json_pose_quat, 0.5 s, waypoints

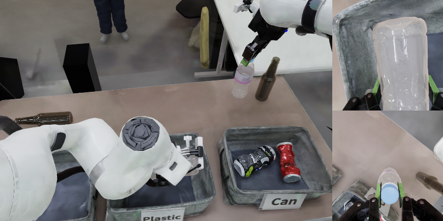R 633 -332 257, 22 17 -96, 62 -79 0, 33. L 418 -41 50, 30 -18 -94, -95 2 -31, 75. Camera 35 13 748, 65 -9 -75, -14 -99 0
{"right": {"position": [0.633, -0.332, 0.257], "rotation": [0.047, -0.936, -0.323, -0.133], "gripper": 0.033}, "left": {"position": [0.418, -0.041, 0.050], "rotation": [0.047, -0.678, 0.713, -0.173], "gripper": 0.075}}

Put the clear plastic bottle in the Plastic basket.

{"right": {"position": [0.634, -0.332, 0.257], "gripper": 0.000}, "left": {"position": [0.419, -0.041, 0.037], "rotation": [0.045, -0.678, 0.712, -0.176], "gripper": 0.087}}
